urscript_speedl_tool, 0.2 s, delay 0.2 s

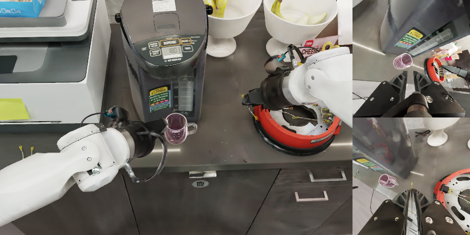R 174 712 541, -45 80 40, 86 28 42, 1. L -37 714 455, 48 62 63, 73 -67 11, 13. Camera 869, 0 82 57, 100 0 0

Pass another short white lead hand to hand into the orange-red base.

speedl(in_tool([0.021, 0.084, -0.008, -0.15, 0.00, -0.31]), a=5) # right
rq_move(255) # right
speedl(in_tool([0.057, -0.130, -0.041, 0.22, 0.00, 0.20]), a=5) # left
rq_move(219) # left
